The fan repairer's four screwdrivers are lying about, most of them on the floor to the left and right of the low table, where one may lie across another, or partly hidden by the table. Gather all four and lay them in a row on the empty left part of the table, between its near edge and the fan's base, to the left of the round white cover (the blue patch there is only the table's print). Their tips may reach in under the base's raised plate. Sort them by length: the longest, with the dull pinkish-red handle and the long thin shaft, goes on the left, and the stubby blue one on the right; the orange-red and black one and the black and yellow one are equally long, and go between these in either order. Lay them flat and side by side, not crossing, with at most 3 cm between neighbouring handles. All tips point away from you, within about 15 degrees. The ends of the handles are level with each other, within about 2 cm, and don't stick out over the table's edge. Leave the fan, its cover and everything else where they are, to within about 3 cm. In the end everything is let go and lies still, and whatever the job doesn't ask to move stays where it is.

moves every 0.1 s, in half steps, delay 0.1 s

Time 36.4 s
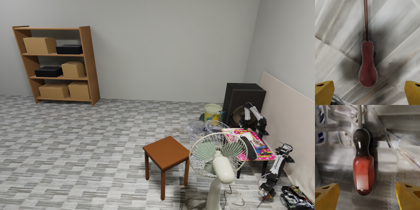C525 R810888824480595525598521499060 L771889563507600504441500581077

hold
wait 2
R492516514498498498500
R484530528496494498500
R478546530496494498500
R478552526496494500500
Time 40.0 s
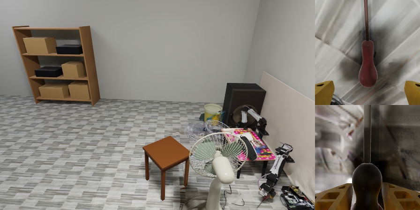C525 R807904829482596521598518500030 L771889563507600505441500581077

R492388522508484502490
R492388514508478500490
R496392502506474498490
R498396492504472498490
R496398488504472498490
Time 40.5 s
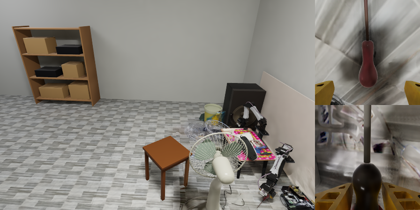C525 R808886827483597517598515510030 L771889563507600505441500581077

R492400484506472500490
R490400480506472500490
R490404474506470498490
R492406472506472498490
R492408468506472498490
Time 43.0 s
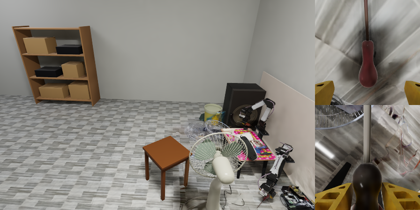C525 R806832799488599511578503563030 L771889563507600505441500581077

hold
hold
hold
hold
R498482484502494498490 L496522496
R498464468502488498490 L492542490
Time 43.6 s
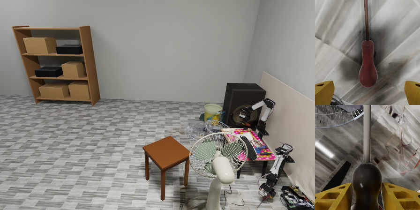C525 R807832798488599510578503563030 L771889563507600504441500581077

R492446456506482498490 L494560492
R486440454508480500490 L500568498
R480436452510480502490 L502562498
R474434456510482504490 L498554494498500502500
R472434454512482506490 L496544492
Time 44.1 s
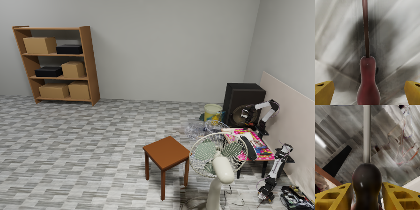C525 R809823785492599509566499575030 L771901562508600506441500581077

R472436450512484506490 L496538492
R474440446510484506490 L498532492
R472444444510486508490 L500528494
R472448440510488510490 L500518494
R474450434510490512490 L498510494
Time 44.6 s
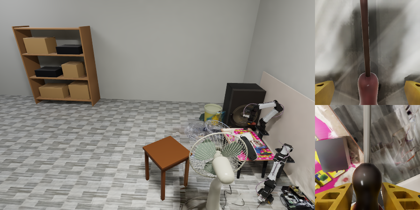C525 R807814771490599512549494587030 L771907562508600505441500581077

R476454432510490512490 L500504496
R476456432508492514490 L502502500500500500500
R476460430508494516490 L504502502500500498460
R476462426506494516490 L502502502500500500460
R476464424506494518490 L502502500500500500460
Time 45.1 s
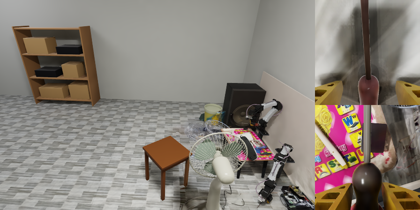C525 R805808755484598515532491594030 L771907562507600505441500581048

R478468424506494516490 L502502500500500500461
R478472422504494516490 L502502500500500500472
R478472420504494518490 L502502500500500500481
R478472418502492518490 L502502500500500500481
R476472414500492520490 L502502500500500500481
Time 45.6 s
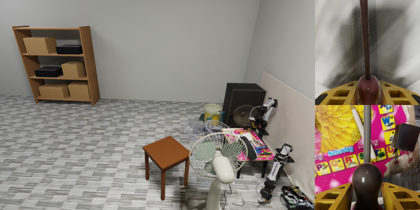C525 R804805738475596515518489598030 L771907562507600505441500581019

R474472412500490522490
R474474410498490522490
R476474408498488520490
R478474408496488520490
R478476406496486520490 L502488502
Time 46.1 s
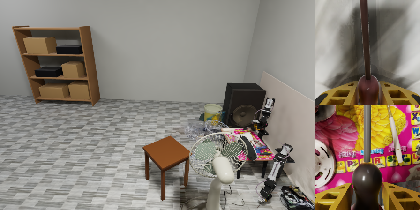C525 R803802721465593512504489599030 L771907562507600505441500581019

R478476404494486520490 L500472502
R480478404494484518490 L500448500
R482478404494484518490 L496422496
R482480402494484518490 L488396490498504504490
R482482400494484516490 L478380482496508510490
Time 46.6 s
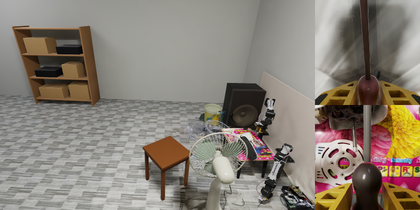C525 R802801703457590503491492599030 L774904565511599508441500581019

R484482400494482516490 L480376490496512514490
R484484402494482514490 L492384504498514514490
R486484400494482514490 L502394520502516514490
R486488400494482512490 L506402528504516516490
R486490398494484510490 L504404530502516516490
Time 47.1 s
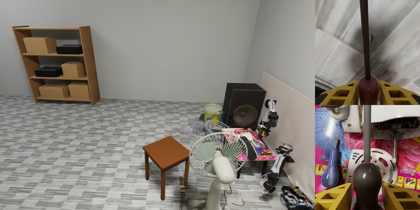C525 R800800685452587494480495598030 L777886568509599509446497584019

R486494398492484508490 L502404530502516518490
R484500398492488506490 L502404532500516518490
R486506400492490502490 L502406534502516518490
R482516400490496498490 L504408536502516516490
R482524402488500492490 L504408538502516516490
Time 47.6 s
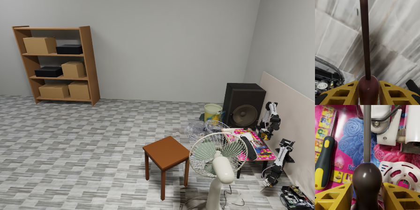C525 R797801668451586487472498596030 L782871576505599512453492588019

R476540414486510486490 L508410542502516516490
R470552426484520482490 L510412546504518514490
R476538450486518486490 L502436532502514512490
R472540468486524484490 L500442530502512512490
R470536474484526484490 L504444534502512510490
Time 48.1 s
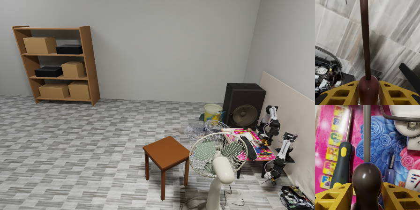C525 R794811656458590486477504597030 L787858583501599513460489591019

R466538474484528484490 L506442536504512510490
R476530478488520488490 L496452524502510510490
R486516478490512494490 L492460520500510510490
R492502476490508498490 L496464524502508508490
R492500478492506500490 L498462526502508508490
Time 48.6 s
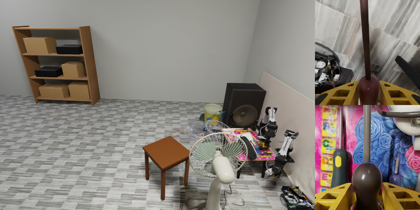C525 R791816655463592487488510599030 L789852587500599514464487592019

R492500480494506500490 L494462524500508510490
R492500480494504500490 L494464522500508510490
R494502484 L494468522502508508490
R496502492 L494468522502508508490
R496502496 L494470522502508508490
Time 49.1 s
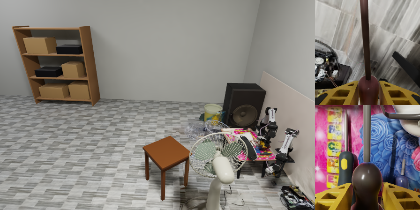C525 R790816653463592485490512599030 L791848589500599515465486593019

R498500496 L492472518500508508490
L490478514500506508490
L490482514500506506490
L490482514502506506490
L490482512500506506490
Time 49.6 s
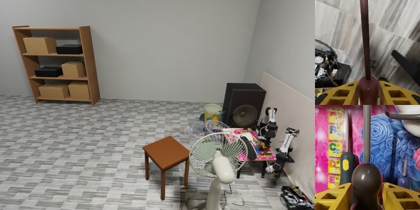C525 R790816653463591485490513599030 L791847590499599515467485593019

L490482512500506506490
L492486508500504506490
L494492506
L500498504
hold
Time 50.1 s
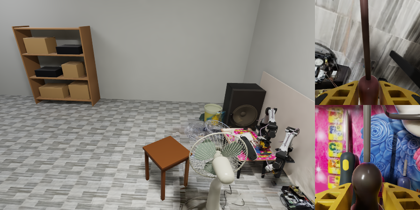C525 R790816653463592485490513599030 L790845591497599515469485594019

hold
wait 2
R498520502504500498490
R498538502508500498490
R500552502510500496490
R502554504510500496490
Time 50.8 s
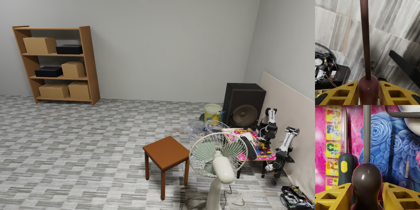C525 R790820652463592486491511599030 L790845592497599516469484594019

R502540504508500498490
R502532504506500498490
R502524504
R502522504
R502514506
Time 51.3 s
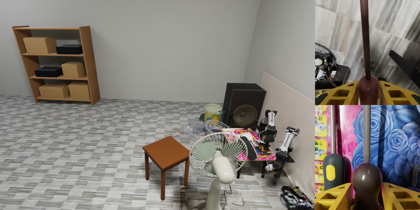C525 R790827652465593490491507599030 L790845592497599516469484594019

R502510508
R504510510506500498514
R504510510506500498511
R504508510504500498510 L506484512500502502490
R504506510 L514470526502506502490
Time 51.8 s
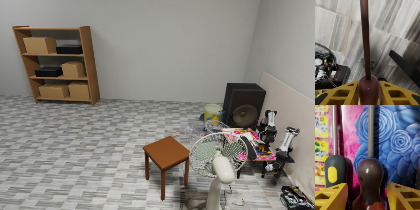C525 R789828651465593489491508599041 L790845592497599516469484594019

R504494512 L520454538502510504490
R504482512502500500500 L518450542502512506490
R500458506494500502500 L520450546502514506490
R498434504490500504500 L520450546502514504490
R500408512490506502500 L520452546502514504490
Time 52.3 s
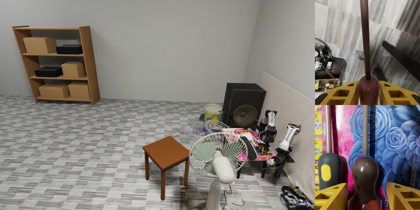C525 R790828653466594492491505599041 L796834600497599517475483595019

R500386512488510502500 L520452544502514504490
R500386522488520498516 L520454546500514504490
R502396536488526496516 L518454548500514504490
R506418556488530494524 L514460554498514502490
R510434564490532492517 L510466558496514500490
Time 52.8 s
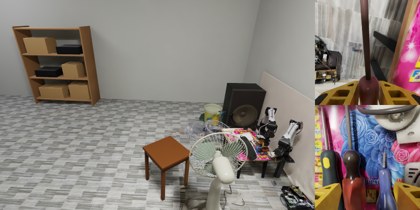C525 R791814660468595497500503600060 L801822611496599517485483597019

R516448576492532490524 L504484564492514498490
R522464584496532488516 L500498566488510496490
R522472586496532486512 L492512564484504494490
R524474586494532486505 L482520558480498492490
R524474586494532486500 L486518530484490494490
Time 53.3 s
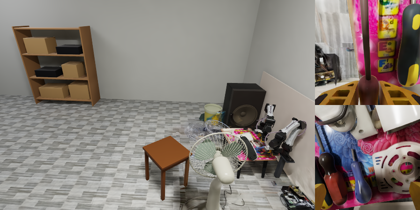C525 R792806675474597502521503598091 L801819627498599512503488599019

R526474588494530486500 L494512504488484494490
R526478586494530486500 L500510490492484496490
R528480588494530486500 L498508490494490496490
R528482586494530486500 L496508492496492498490
R528484586494530486500 L496506492496494498490
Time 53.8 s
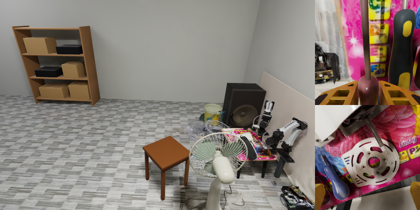C525 R795803693484599506540501592092 L800820630499600508499492600019

R528484584492530486500 L498506494
R530486586492530486500 L500506496
R530486578492528486500 L498504498
R528490568494524488500
R526494554494518490500
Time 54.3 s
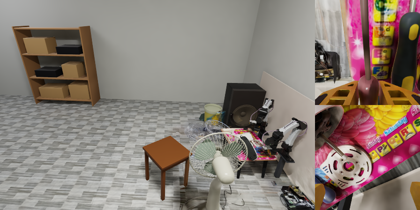C525 R798799710493600505558500581092 L799821629500600506496494600019

R522498536496512492500
R520498530496510492500
R520498530496508494500
R522498532496508494500
R520498528496506496500
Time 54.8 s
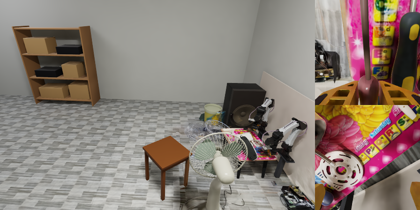C525 R799798717498600504566499575092 L799821629500600506496494600019

R520498524496506494500
R520500524498504494500
R520500524496504494500
R518500524496504496500
R518500518
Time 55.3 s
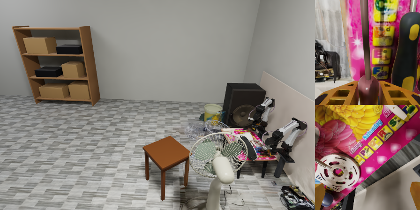C525 R800798721500600503570498571092 L799821629500600506497494600019

R518502510
R518502508
R516504508
R516502508
R516502508
R512500504
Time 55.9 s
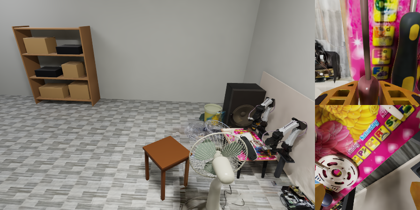C525 R801798722500600502571498571092 L799821629500600506497494600019

R506500502
R504502502
hold
hold
hold
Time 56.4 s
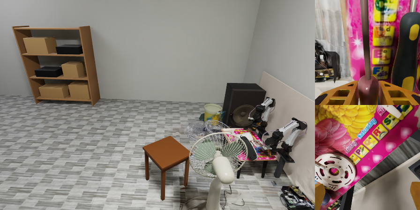C525 R802798722501600501570498571092 L799821629500600506497494600019

hold
L488516500
L476530500500500498490
L484544502502500490490
L498546502504500484490
L502540502504498484490
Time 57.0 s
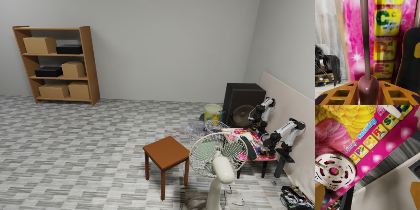C525 R802798722501600501570498571092 L796826629502600506498494600019

L504532500504498488490
L502522500502498492490
L500516500502498494490
L502510500
L502508500
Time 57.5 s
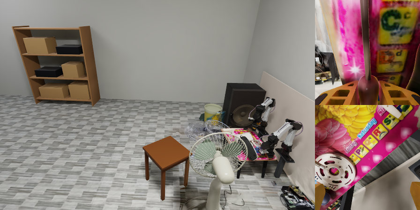C525 R802798722501600501570498571092 L796832629509599508497492600019

L502508500500498498514
L502508500500498498511
L500504500500498500509
L502500496
L502490494498498504500
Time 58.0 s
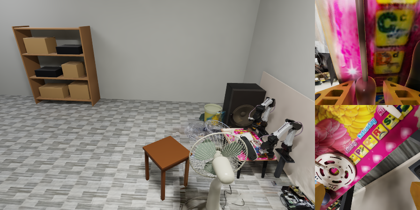C525 R802798722501600501570498571092 L795832630509599509497491600030

L500478492496498508500
L500456490494498516500
L500440490492498524500
L502426492492498520500
L504422496492498514500
L494426512492498508516
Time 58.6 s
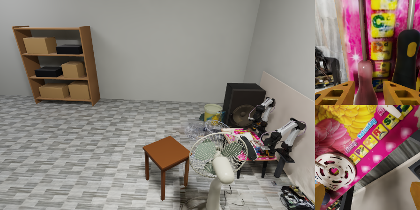C525 R802798722501600501570498571092 L795822630498600506498494600030

L482426528490498508516
L480434544490496506524
L482438550490492506517
L484438552492490506516
L484438550492488504509
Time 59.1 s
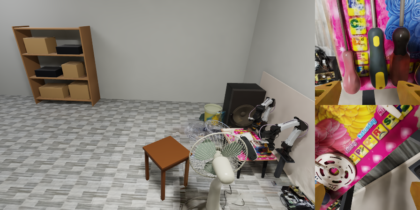C525 R802798722501600501570498571092 L793809639496600503503497600063

L486456530492486504500
L490476508494486504500
L500494494494488500500
L502494492496492500500
L502494494496494500500
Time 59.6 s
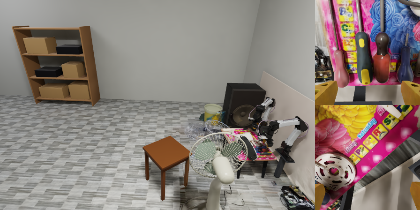C525 R802798722501600501570498571092 L791803645494600501499499600069

L502494494
L500494494
L498496496
L498496498
hold
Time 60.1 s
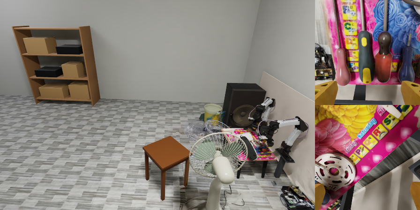C525 R802798722501600501570498571092 L791803644494600499497501600069

hold
hold
hold
hold
hold
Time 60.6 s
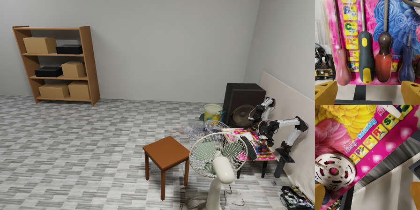C525 R802798722501600501570498571092 L791803644494600499497501600069

hold
hold
hold
hold
hold
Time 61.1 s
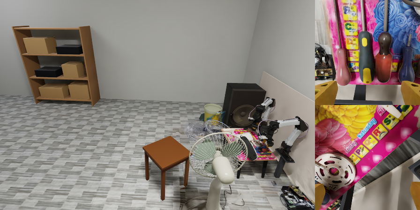C525 R802798722501600501570498571092 L791803644494600499497501600069

hold
hold
hold
hold
hold
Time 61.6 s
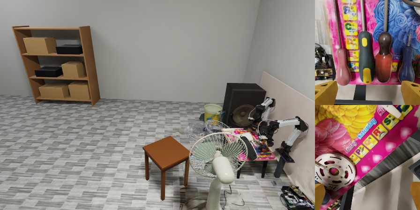C525 R802798722501600501570498571092 L791803644494600499497501600069

done
